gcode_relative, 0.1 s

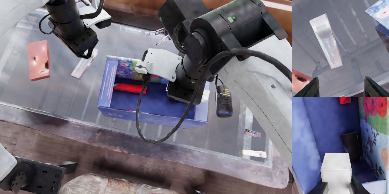R 292 -54 181, 4 5 -100, 100 -8 4, 20. L 361 223 128, -3 3 -100, -53 -85 -1, 50. Camera 124 4 625, 28 3 -96, 21 -98 3

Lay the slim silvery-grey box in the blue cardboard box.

T1 G91 G1 X-0.8 Y4.3 Z-3.1 A0.1 B-0.1 C1.1 S8.0
T2 G91 G1 X3.0 Y4.3 Z-12.3 A0.1 B-0.3 C2.6 S50.8
